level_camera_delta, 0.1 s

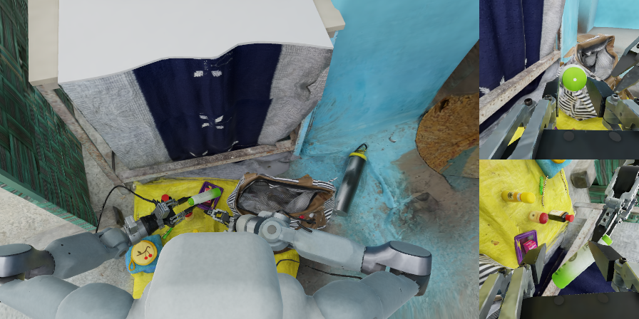R -87 1237 356, -68 63 38, -61 -77 19, 58. L -149 1225 402, 83 17 54, 55 -6 -83, 33. Camera 1483, 1 91 42, 100 -1 0

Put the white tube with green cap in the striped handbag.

R508468524462523511501 L502491489511509495483
